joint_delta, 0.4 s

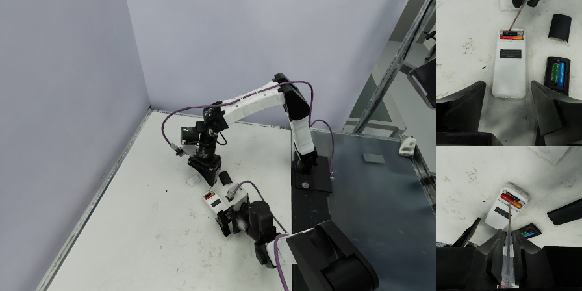R joints 19 113 92 -58 -13 35, 350 -122 90, 9 28 -96, -24 -92 -29, 11. L joints -57 107 36 49 -16 -8, 279 -36 38, 73 -59 -36, -63 -78 1, 71. Camera 234 381 826, 12 -67 -73, -98 -19 1

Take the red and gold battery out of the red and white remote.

R499497505507497500489 L511518504512532515501
